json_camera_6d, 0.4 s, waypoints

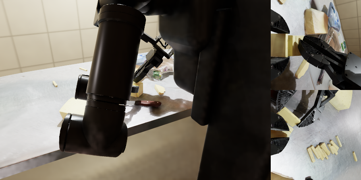R 1 -53 1012, -64 70 31, -9 -47 88, 14. L -21 -13 978, 45 0 89, 87 23 -44, 52. Camera 504, 0 -88 -47
{"right": {"position": [0.001, -0.053, 1.012], "rotation": [-0.759, -0.538, -0.366, -0.088, -0.472, 0.877], "gripper": 0.014}, "left": {"position": [-0.021, -0.013, 0.978], "rotation": [0.207, -0.973, -0.107, 0.868, 0.233, -0.438], "gripper": 0.052}}

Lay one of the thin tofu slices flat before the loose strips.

{"right": {"position": [0.001, -0.054, 1.011], "rotation": [-0.759, -0.539, -0.366, -0.088, -0.472, 0.877], "gripper": 0.014}, "left": {"position": [-0.041, -0.031, 0.966], "rotation": [0.570, -0.815, -0.105, 0.658, 0.529, -0.536], "gripper": 0.049}}
